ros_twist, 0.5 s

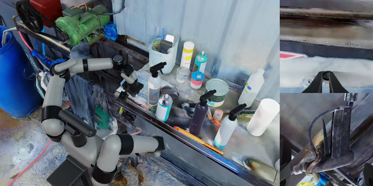R 299 48 -274, 96 19 -19, -26 64 -72, 75. L 409 27 15, 8 1 -100, -6 100 1, 7. Camera -299 -523 1053, 54 38 -75, 58 -81 0

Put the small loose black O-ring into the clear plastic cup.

right_twist: {linear: {x: 0.000, y: 0.000, z: 0.000}, angular: {x: 0.00, y: 0.00, z: 0.00}}
right_gripper: {position: 0.076}
left_twist: {linear: {x: -0.002, y: 0.001, z: -0.014}, angular: {x: 0.00, y: 0.00, z: 0.00}}
left_gripper: {position: 0.025}
